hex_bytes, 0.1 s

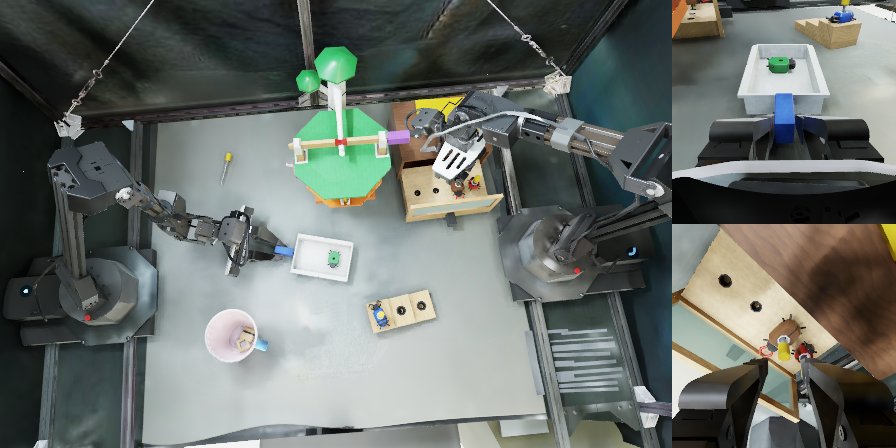R 252 915 378, 15 98 -12, 63 0 78, 27. L -135 1003 236, 93 32 -18, -19 -1 -98, 16. Camera 1019, -1 96 28, 100 1 0

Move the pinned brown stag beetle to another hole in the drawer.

8027FB8208008008008BA800800800800800800FFF
